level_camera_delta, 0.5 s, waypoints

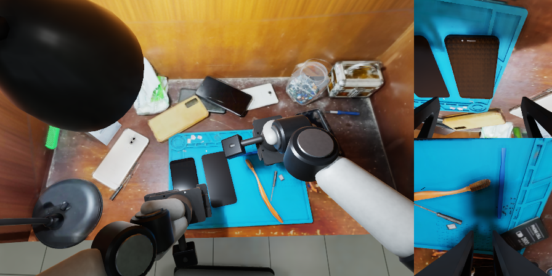R 138 548 178, 4 100 1, -19 0 98, 19. L -68 547 65, -6 94 33, -98 1 -19, 80. Camera 635, -1 93 37, 100 1 0

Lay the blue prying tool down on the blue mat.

done
